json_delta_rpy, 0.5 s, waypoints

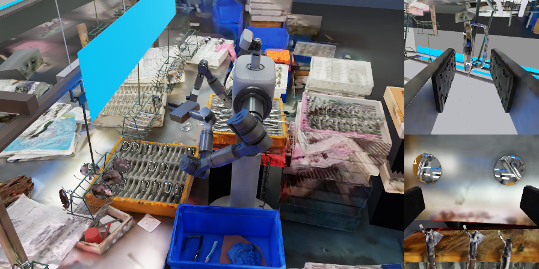R 392 -421 299, 25 1 -97, -1 -100 -2, 94. L 479 -146 486, 87 -49 -7, 48 87 -8, 31. Camera 36 1616 1520, 11 -82 -56, -99 -14 0

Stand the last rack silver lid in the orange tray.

{"right": {"rotation": {"roll": 0.0, "pitch": 0.0, "yaw": -0.1}}, "left": {"position": {"x": 50.3, "y": -34.4, "z": 1.6}, "rotation": {"roll": 0.5, "pitch": 0.1, "yaw": 2.1}, "grip": 0.30}}
